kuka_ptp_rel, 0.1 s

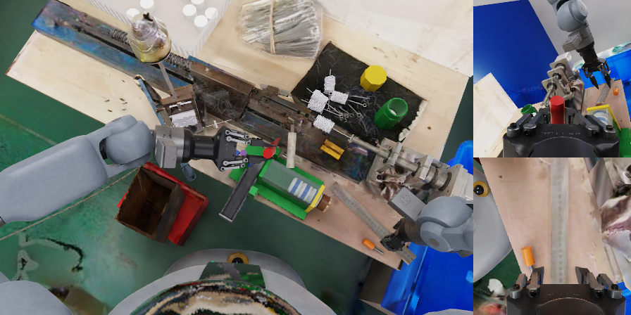R joints -126 -33 28 115 79 -19 9, 219 -384 25, 0 0 -100, 74 -67 0, 48. L joints 23 -36 40 -105 -17 -19 27, 359 -62 226, 8 -96 -27, -86 7 -51, 25. Camera 116 -6 1044, 27 2 -96, 7 -100 0

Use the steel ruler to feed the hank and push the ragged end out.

R: PTP_REL {A1 -0.87, A2 -0.02, A3 0.53, A4 -0.28, A5 -0.01, A6 0.11, A7 0.17}
R: GRIP(46.9)
L: GRIP(24.8)
